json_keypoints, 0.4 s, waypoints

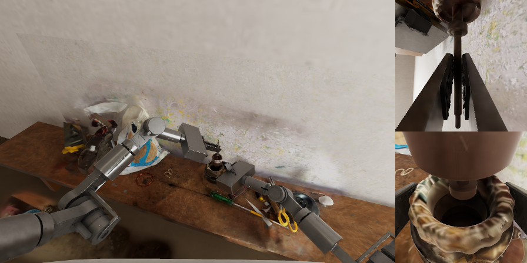R 645 -84 76, 67 64 -37, 68 -73 -1, 79. L 640 -83 211, 19 -84 -51, 98 22 0, 7. Base. Camera 59 0 809, 76 0 -65, 1 -100 0
{"right": {"points": [563.6, -160.0, 120.8, 610.7, -47.3, 76.5, 678.5, -119.9, 75.5]}, "left": {"points": [617.6, 17.2, 272.4, 653.5, -80.5, 211.2, 626.8, -86.5, 211.3]}, "base": [0.0, 0.0, 0.000]}

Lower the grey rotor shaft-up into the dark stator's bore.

{"right": {"points": [562.6, -160.6, 119.5, 623.5, -63.1, 74.4, 663.5, -106.0, 73.7]}, "left": {"points": [617.5, 17.0, 266.8, 649.7, -81.5, 205.6, 630.2, -85.9, 205.6]}, "base": [-0.1, 0.1, 0.000]}
